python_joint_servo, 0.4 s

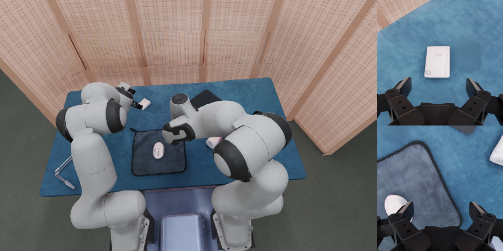R joints -4 -1 33 -146 1 145 10, 393 -25 138, 0 0 -100, -43 -90 0, 85. L joints 6 33 -5 -111 -59 159 50, 685 249 79, 40 -34 -85, -64 -77 1, 85. Camera -183 -26 1176, 53 -3 -85, -6 -100 0
right.servo_j([-0.066, -0.011, 0.585, -2.549, 0.011, 2.537, 0.166])
right.gripper.move(0.085)
left.servo_j([0.110, 0.582, -0.094, -1.942, -1.031, 2.773, 0.879])
left.gripper.move(0.085)

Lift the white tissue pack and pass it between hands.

left.servo_j([0.108, 0.611, -0.102, -1.897, -1.039, 2.773, 0.882])
